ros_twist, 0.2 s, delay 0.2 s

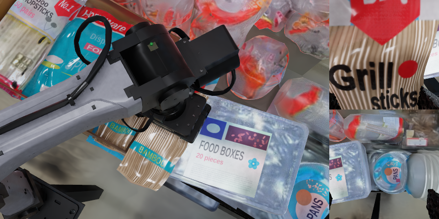R 273 -278 423, 47 0 -88, -3 -100 -2, 94. L 261 38 293, -3 -13 -99, 0 -99 13, 71. Camera 153 -3 899, 19 10 -98, 47 -88 0

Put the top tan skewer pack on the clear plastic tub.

right_twist: {linear: {x: 0.000, y: 0.000, z: 0.000}, angular: {x: 0.00, y: 0.00, z: 0.00}}
right_gripper: {position: 0.094}
left_twist: {linear: {x: 0.002, y: -0.123, z: -0.058}, angular: {x: 0.10, y: -0.01, z: 0.00}}
left_gripper: {position: 0.064}
